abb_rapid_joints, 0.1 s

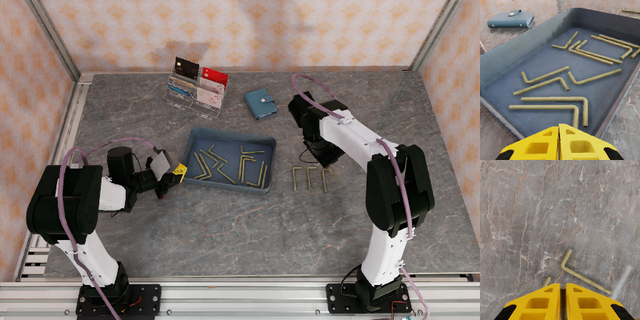R joints 22 107 82 -62 25 83, 358 -235 93, 19 -38 -91, -88 -48 1, 4. L joints 3 102 27 38 53 34, 336 169 55, 48 -80 -36, -87 -49 -6, 0. Camera -149 9 952, 50 0 -87, -1 -100 0
T_ROB_R: MoveAbsJ [21.6,107.4,82.0,-61.6,25.0,82.7], vmax, fine, tool0;
T_ROB_R: g_MoveTo 4.2;
T_ROB_L: MoveAbsJ [2.7,102.2,27.4,38.4,53.1,34.1], vmax, fine, tool0;
T_ROB_L: g_MoveTo 0.0;

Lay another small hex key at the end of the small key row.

T_ROB_R: MoveAbsJ [15.4,111.5,86.1,-67.2,26.8,101.5], vmax, fine, tool0;
T_ROB_R: g_MoveTo 0.0;
T_ROB_L: MoveAbsJ [2.8,103.1,26.6,35.2,51.4,34.0], vmax, fine, tool0;
